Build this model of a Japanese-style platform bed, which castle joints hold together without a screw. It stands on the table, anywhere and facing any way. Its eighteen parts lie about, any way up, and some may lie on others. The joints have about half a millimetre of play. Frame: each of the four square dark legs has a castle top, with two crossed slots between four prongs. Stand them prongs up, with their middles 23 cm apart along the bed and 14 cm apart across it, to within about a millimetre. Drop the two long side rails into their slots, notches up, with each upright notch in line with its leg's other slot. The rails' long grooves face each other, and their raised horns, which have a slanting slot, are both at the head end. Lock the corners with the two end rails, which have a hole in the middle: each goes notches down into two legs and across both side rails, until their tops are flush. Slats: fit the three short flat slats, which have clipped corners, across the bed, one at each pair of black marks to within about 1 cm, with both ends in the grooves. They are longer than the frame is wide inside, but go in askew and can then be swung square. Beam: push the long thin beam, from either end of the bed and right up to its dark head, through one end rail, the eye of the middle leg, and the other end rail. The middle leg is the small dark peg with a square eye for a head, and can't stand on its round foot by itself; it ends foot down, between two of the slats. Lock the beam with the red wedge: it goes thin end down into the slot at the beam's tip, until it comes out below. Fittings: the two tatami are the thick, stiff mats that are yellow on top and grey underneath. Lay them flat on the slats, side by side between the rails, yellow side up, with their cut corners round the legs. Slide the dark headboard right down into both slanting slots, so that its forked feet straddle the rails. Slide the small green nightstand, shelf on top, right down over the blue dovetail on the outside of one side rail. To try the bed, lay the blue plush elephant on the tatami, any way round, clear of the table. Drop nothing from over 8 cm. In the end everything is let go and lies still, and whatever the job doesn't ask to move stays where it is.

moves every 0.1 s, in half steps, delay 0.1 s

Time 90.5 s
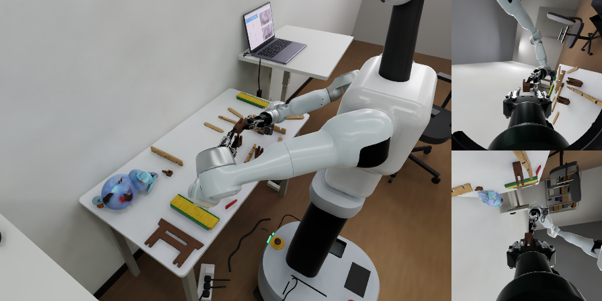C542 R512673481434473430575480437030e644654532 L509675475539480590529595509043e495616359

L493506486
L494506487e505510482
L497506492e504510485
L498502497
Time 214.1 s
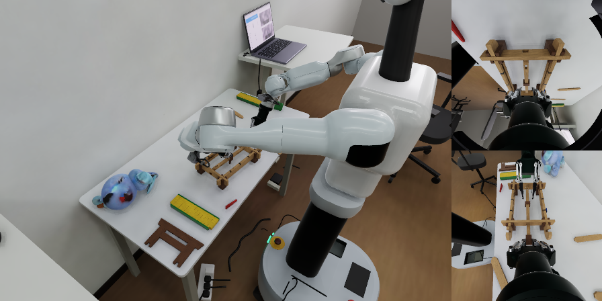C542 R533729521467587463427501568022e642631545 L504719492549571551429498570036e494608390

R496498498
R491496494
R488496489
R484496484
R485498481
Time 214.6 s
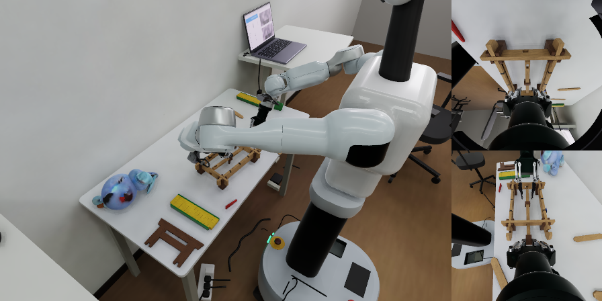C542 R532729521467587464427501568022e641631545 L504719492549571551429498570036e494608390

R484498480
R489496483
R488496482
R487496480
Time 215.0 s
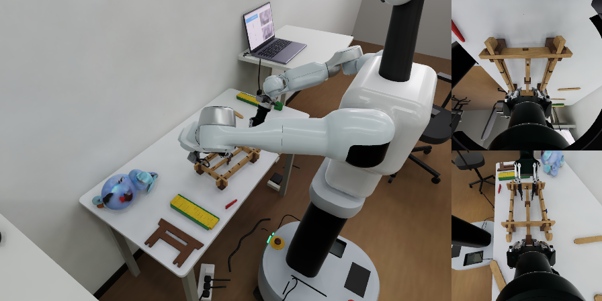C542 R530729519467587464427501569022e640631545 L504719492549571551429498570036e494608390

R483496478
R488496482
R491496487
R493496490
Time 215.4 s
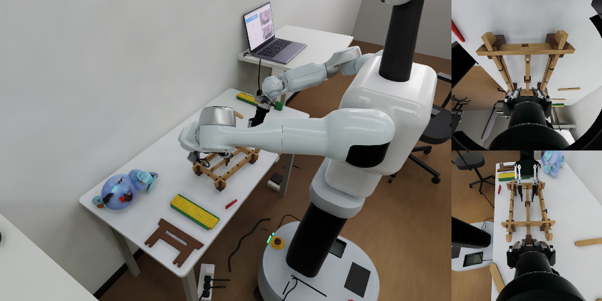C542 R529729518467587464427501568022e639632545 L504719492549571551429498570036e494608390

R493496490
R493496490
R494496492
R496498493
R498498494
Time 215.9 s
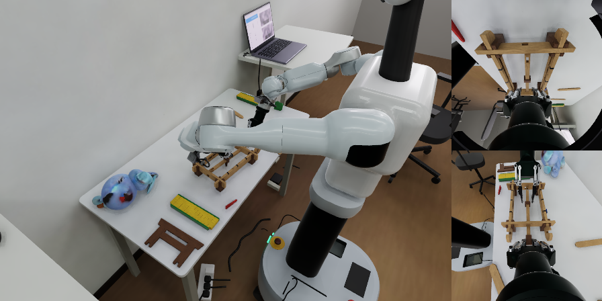C542 R528729517467587464427501568022e638632545 L504719492549571551429498570036e494608390

R499498496
hold
hold
hold
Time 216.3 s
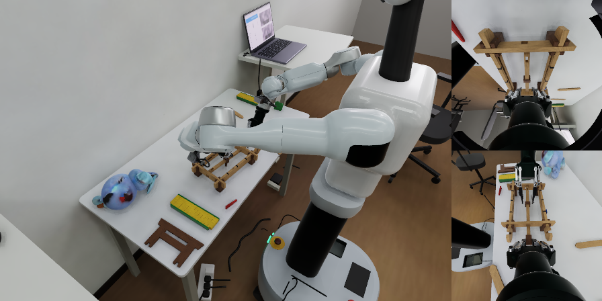C542 R528729516467587463427500568022e638632545 L504719492549571551429498570036e494608390

hold
R500500500
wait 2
R503500505
R505502511500496500490
R506504513
R504506514
R506504508
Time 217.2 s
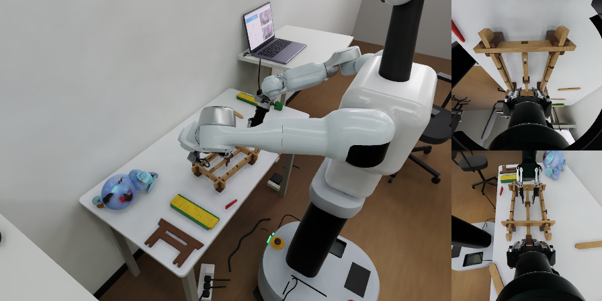C542 R528728517467586462425501567022e638632545 L504719492549571551429498570036e494608390

R504504507
R503504508
R503504508
R504504507
R503504505
R502502506
hold
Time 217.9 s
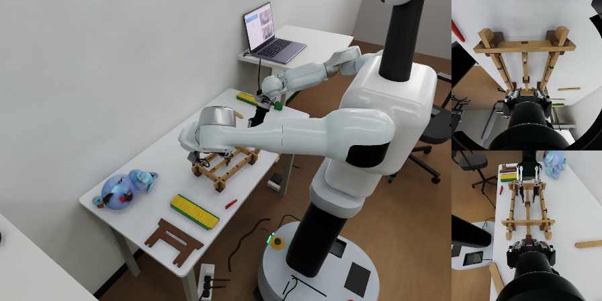C542 R529729517467587462425501567022e638632545 L504719492549571551429498570036e494608390

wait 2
R497504495
R492506491
R488506486
R489502483
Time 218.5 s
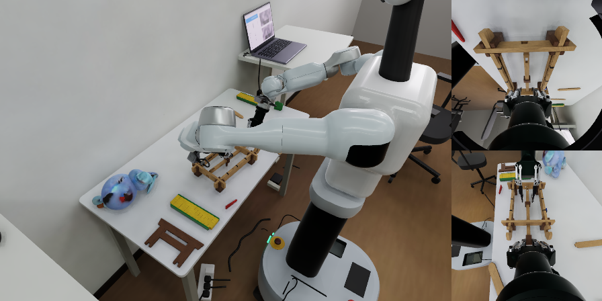C542 R528729517467587463426500567022e638632545 L504719492549571551429498570036e494608390

R488502482
R487502480
R491502482
R492500484
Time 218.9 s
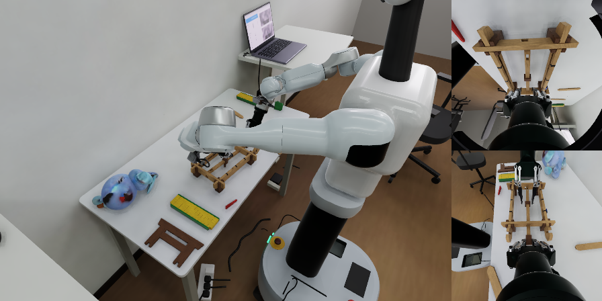C542 R526729516467587463426500567022e636633544 L504719492549571551429498570036e494608390

R491500482
R488502479
R491502482
R496500486
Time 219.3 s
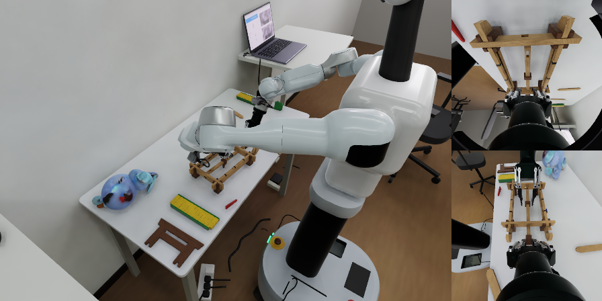C542 R525729514467587463426500567022e635633544 L504719492549571551429498570036e494608390

R499500488
R499500491
R499500491
R499502491
R499502491
R500500493
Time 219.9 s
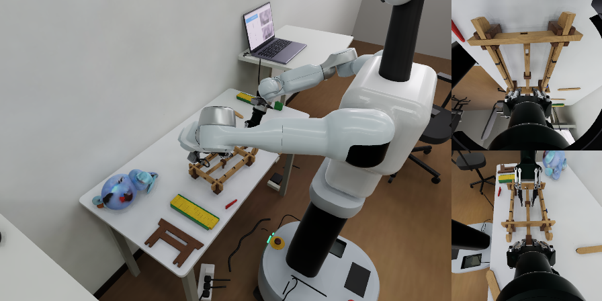C542 R524729514467587463426500567022e634634544 L504719492549571551429498570036e494608390

R502500496
hold
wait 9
R502498506
R504496509500498500490
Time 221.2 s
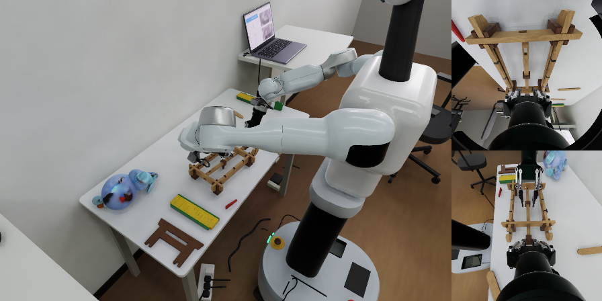C542 R524729513467587463425500567022e634634544 L504719492549571551429498570036e494608390

R504496514
R501496516
R500498514
R498498511
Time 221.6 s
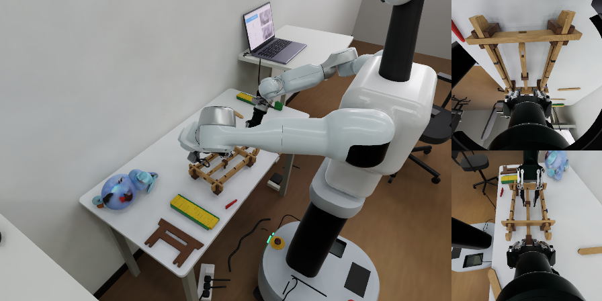C542 R526729513468586461424501566022e635633544 L504719492549571551429498570036e494608390

R497498509
R497498509
R496500508
R497500507
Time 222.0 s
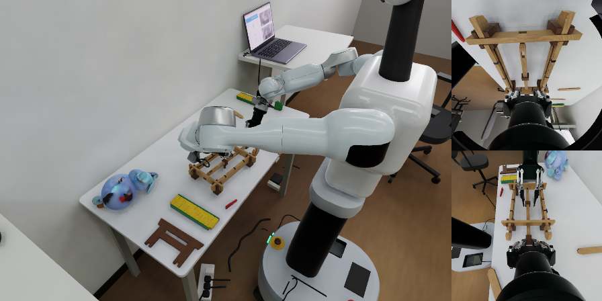C542 R526729514468587462425501566022e635633544 L504719492549571551429498570036e494608390

R498500504
hold
hold
R497498499502500499490
R496496498503500498490
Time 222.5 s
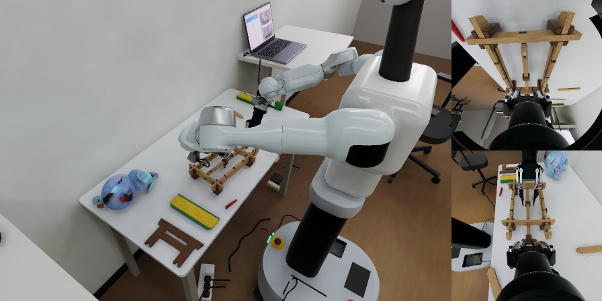C542 R525729514468587462425501566022e635633544 L504719492549571551429498570036e494608390

R496494493504498495490
R498496489504498495490
R498496489
R501498490
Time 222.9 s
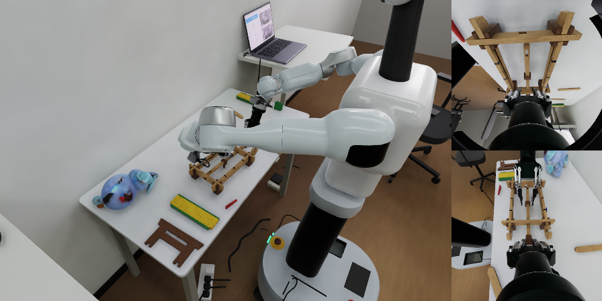C542 R525728515470589465425501566022e633632544 L504719492549571551429498570036e494608390

R501500494
R501502494
R503502493
R501502494
R502502496
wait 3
R500502500500498500490
R498506501500496500490
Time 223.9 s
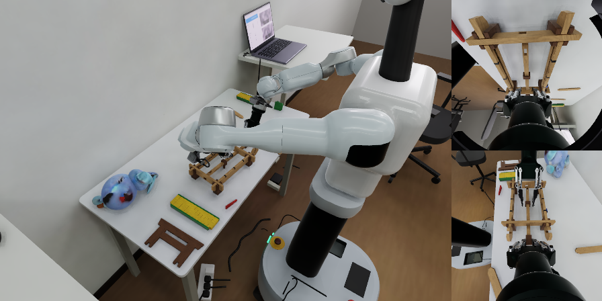C542 R525728514470589465425501566022e633632544 L504719492549571551429498570036e494608390

R498504504
R498502504
hold
hold
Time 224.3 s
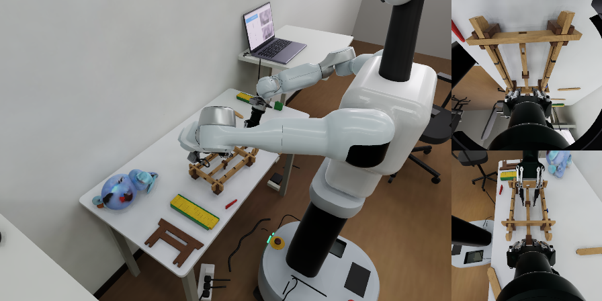C542 R525729514471589464424501564022e632633544 L504719492549571551429499570036e494608390

R498500504
R498500504
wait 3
R497500499
R495500496
R493500493
R492500491
R492500491
R492500491
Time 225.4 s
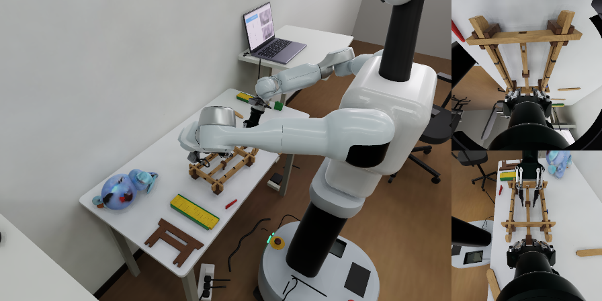C542 R523729513471589464424501564022e631633544 L504719492549571551429499570036e494608390

R489500488
R488500486
R487500485
R492500488
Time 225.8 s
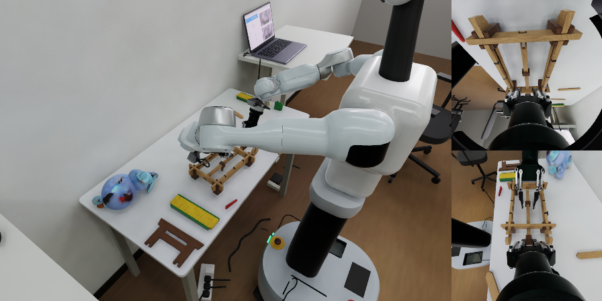C542 R522729511471589465424501564022e630633544 L504719492549571551429499570036e494608390

R496500493
R498500497e498492504
Re499492503
hold
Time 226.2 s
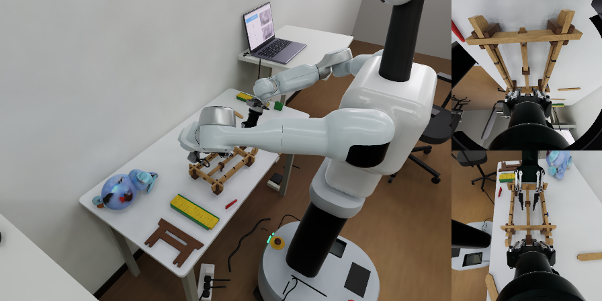C542 R521729510471589465424501565022e629633544 L504719492549571551429499570036e494608390

hold
hold
R499500498500500500514
R500500500500500500513
R500500500500500500511
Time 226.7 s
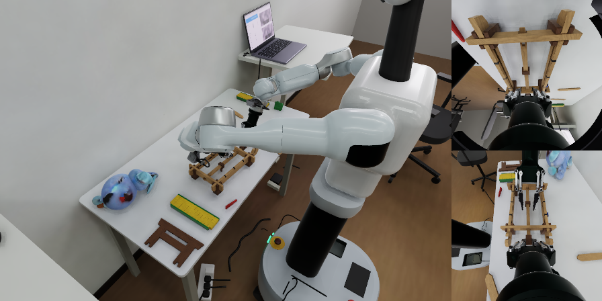C542 R521729510471589465424501564026e628633544 L504719492549571551429499570036e494608390

hold
R513500515
R525500529
R531500535
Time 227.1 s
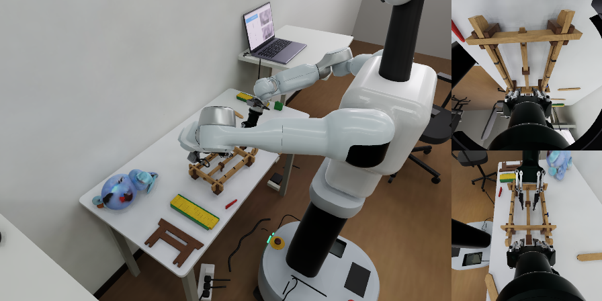C542 R522729511471589464423500564033e629632544 L504719492549571551429499570036e494608390

R527500533
R517500518500500500475
R508502509500500500475
R505502504502500499482
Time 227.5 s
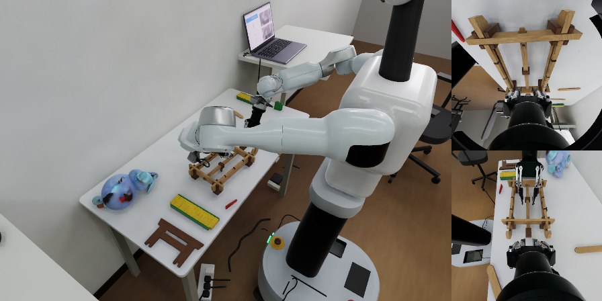C542 R525729516470589464424500564019e633631545 L504719492549571551429499570036e494608390

R504502502
hold
hold
hold
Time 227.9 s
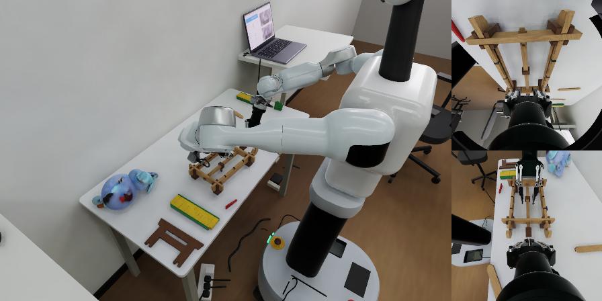C542 R526729516471589465424500564006e633631545 L504719492549571551429499570036e494608390

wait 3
R494500492
R488500486
R482500481
R482498481
R486498483
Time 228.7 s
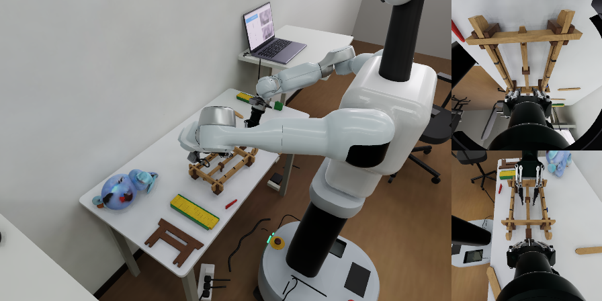C542 R524729514471589465424500565006e631632545 L504719492549571551429499570036e494608390

R487498485
R486498483
R485498481
R487498485e486492500
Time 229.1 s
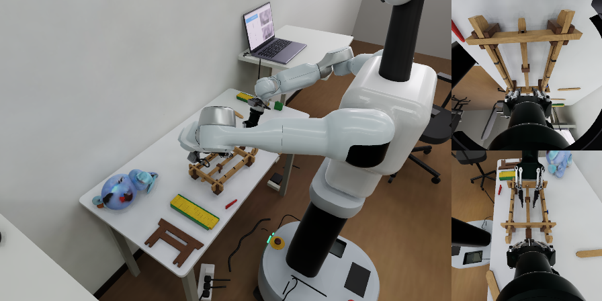C542 R522729512471589465424500565006e630632544 L504719492549571551429499570036e494608390

R492498491e489492502
R496498498
R496498498
hold
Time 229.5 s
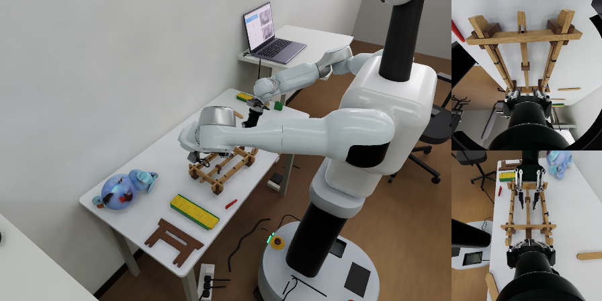C542 R521729511471589465424500565006e628631544 L504719492549571551429499570036e494608390

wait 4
R503472505 L498480468500500500487
R508444512 L495462438500502500487
R508432516 L490466425500502500491
R506438520 L498480429
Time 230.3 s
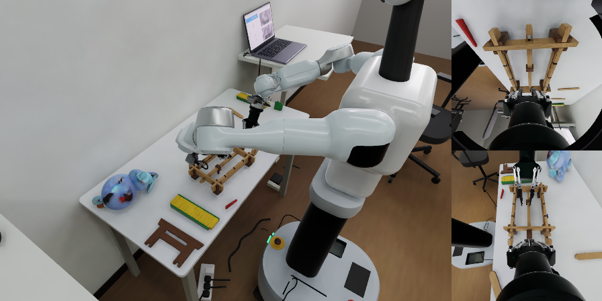C542 R522723511471589464423501564006e630629545 L503714484549571551429498570025e493604383

R507444514 L500490425
R505464511 L499494452
R502482506 L499498455
R503496505 L500498442500504500500
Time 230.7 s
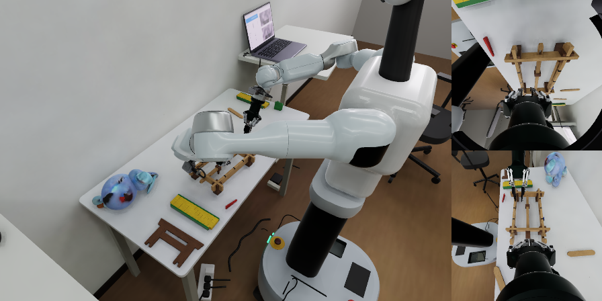C542 R523714512471589465423500564006e632625547 L502713473549571551429499571024e493600373

R502498503 L492502423
R502500503e498484504 L498500453e504502456
R502500503e496482505 L500500454e506504455
R502500506 L501496444
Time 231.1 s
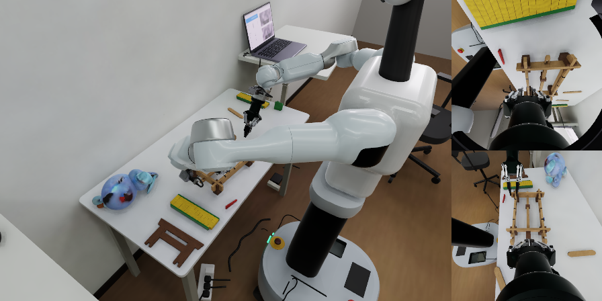C542 R523714512471589464423501564006e632624547 L501713461550571550430499572024e493599364

L495500424500502500500
L498500453
L498500453
L497500442
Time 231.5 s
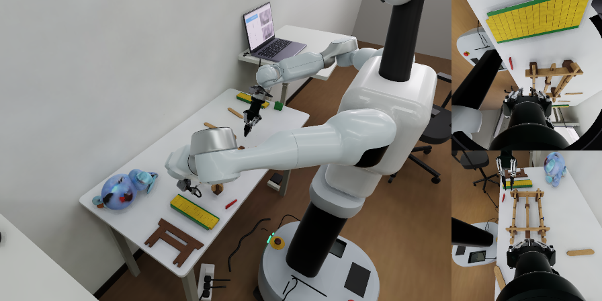C542 R523714513471589465423500564006e632623547 L501713449551571549431499572024e495598355

L492504423500502500500
Re495484503 L498502453e512510461
Re495482503 L498516461e509522467
L500530457
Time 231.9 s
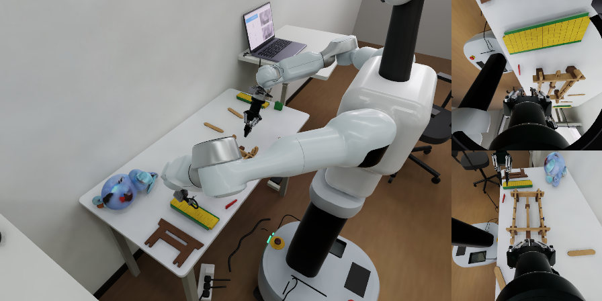C542 R523714513471589465424501564006e632621548 L500713438551571549432498573024e497599347

L496540445
L494530458
L495530475
L496532486e504530495
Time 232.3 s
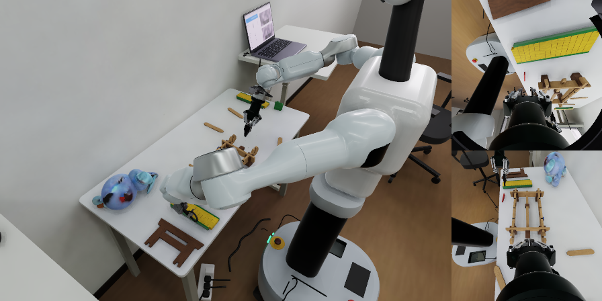C542 R523714513471589465424500564006e631620548 L499719430551570549432498573024e499602343

Re495484503 L498532487e504534495
Re495482503 L497522492
L497518492500502500500
L497516495
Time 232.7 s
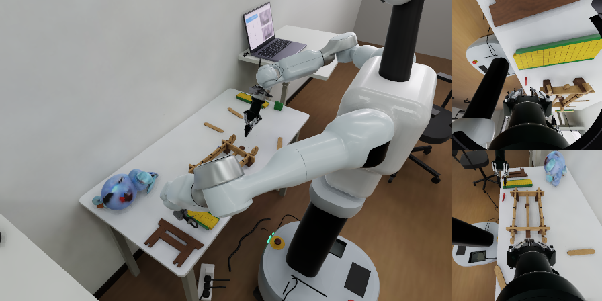C542 R523714513471589465424500565006e631619548 L499724427551570549432499574024e499607342

L498516497
L497516495e506524491
L497516495e507526488
L498510497
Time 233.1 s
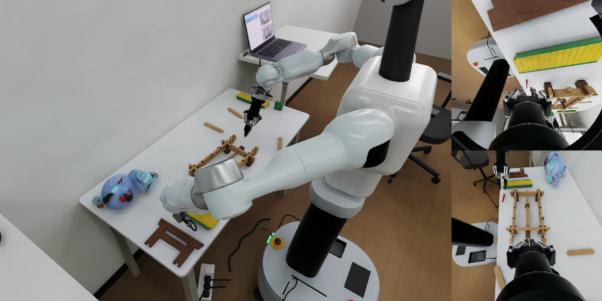C542 R523714513471589465424500564006e631618548 L499727426552571548433498574024e499609343

Re495486503 L499504498
Re497488502
hold
hold
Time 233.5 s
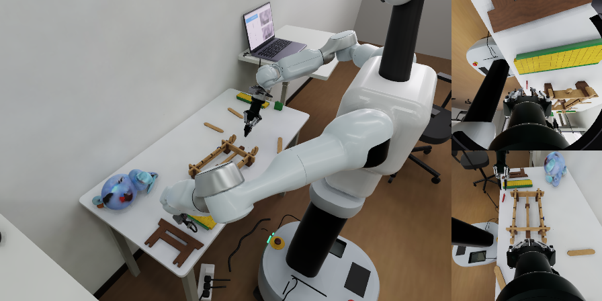C542 R523714513471589465424500564006e630617549 L499728426552570548433499574024e500611342

hold
hold
L503514505
L508524509
L511524509
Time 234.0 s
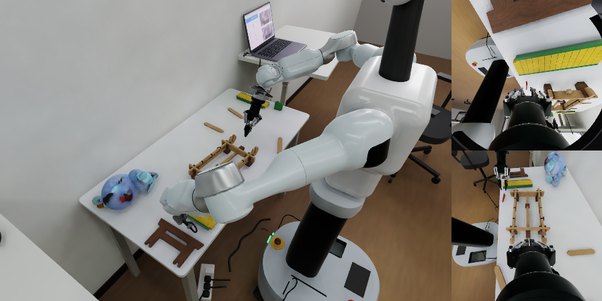C542 R523714513471589465424500564006e630617549 L499730426551571549433498574024e500612342

L510520508
L507518507e504522499
L509516506e505524497
L507512507
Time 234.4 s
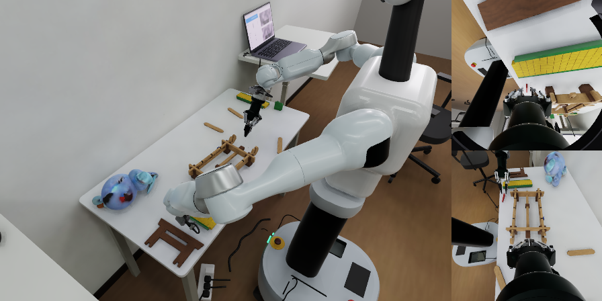C542 R523714513471589465424500564006e630617549 L501734428552571548433498574024e499615344

L505512504
L504512507
L506510508
L503506505
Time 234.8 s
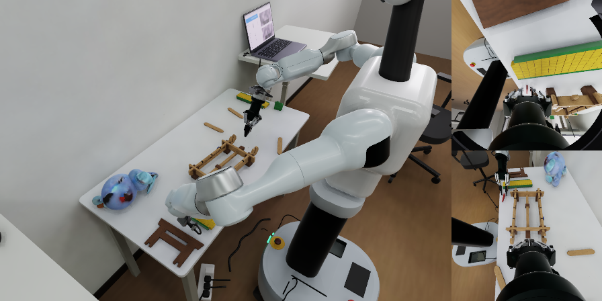C542 R523714513471589465424500564006e630617549 L502736428552571548433499574024e500617344

L502502503e504510495
L501500502500500500476e504510495
L501500502499500498476
L503500501499500498485
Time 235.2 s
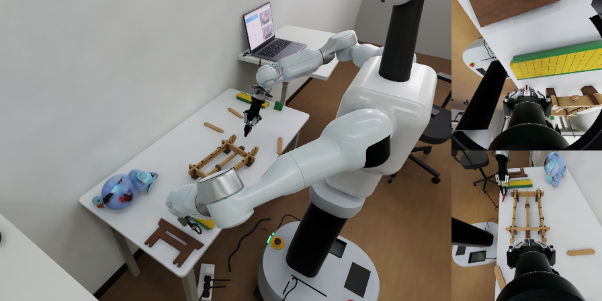C542 R523714513471589465424500564006e630617549 L502736429552571548433499574010e500618344

L502500503500500500495
L501500502500500500495
L502500499500500500495
hold
